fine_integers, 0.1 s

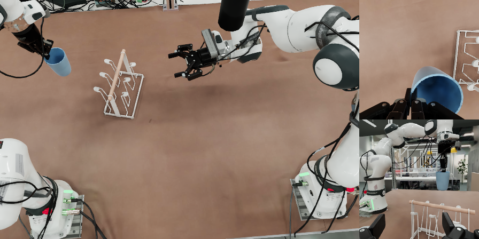R 427 27 255, -20 98 -1, 98 20 -1, 88. L 489 499 288, -1 -4 -100, -20 -98 4, 5. Camera -184 28 1153, 39 -2 -92, -7 -100 -1
42743,2727,25468,-10714,-13053,-10484,8847,48884,49934,28788,30875,-3129,-116,546

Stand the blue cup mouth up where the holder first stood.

42743,2727,25468,-10714,-13053,-10484,8880,48805,51797,24764,30711,-3765,-216,33
